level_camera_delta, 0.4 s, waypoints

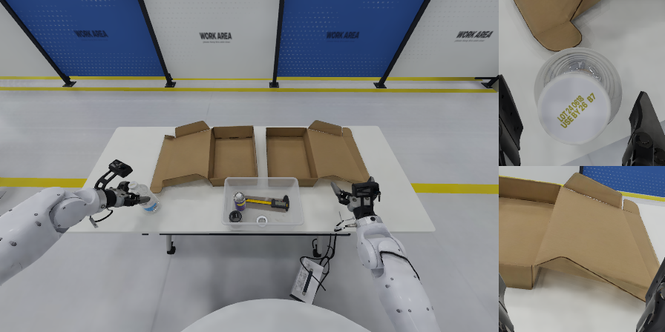R 351 596 372, -6 1 100, 99 -14 6, 120. L -421 655 351, 28 77 57, 90 0 -45, 94. Camera 772, -1 81 59, 100 1 0

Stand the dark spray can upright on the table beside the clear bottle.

L495443490500500500501
